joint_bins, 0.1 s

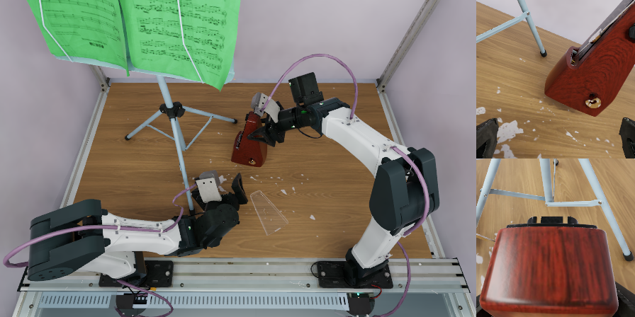R joints 23 102 81 -30 -44 -38, 369 -24 197, 16 81 -56, 98 -21 -3, 60. L joints -72 81 25 27 -59 -50, 234 61 132, 96 -16 -24, -4 -91 41, 89. Camera -110 18 847, 50 0 -86, 1 -100 0

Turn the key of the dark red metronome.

133 126 126 130 130 131 141 128 144 128 149 129 133 255
